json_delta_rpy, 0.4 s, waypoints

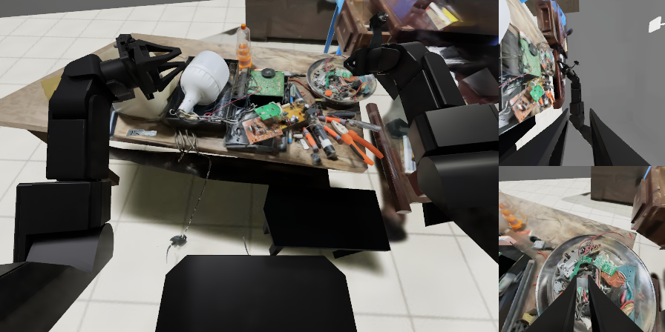R 802 -281 100, 76 31 -58, 33 -94 -7, 14. L 611 170 230, 38 -92 6, -12 1 99, 28. Base. Camera 218 24 475, 50 0 -86, 0 -100 0

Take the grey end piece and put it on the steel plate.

{"right": {"position": {"x": 8.5, "y": -8.0, "z": -33.8}, "rotation": {"roll": -3.4, "pitch": 4.4, "yaw": -4.9}, "grip": 0.09}, "left": {"position": {"x": -0.2, "y": -0.7, "z": 0.6}, "rotation": {"roll": -0.1, "pitch": -0.1, "yaw": -0.1}, "grip": 0.30}}
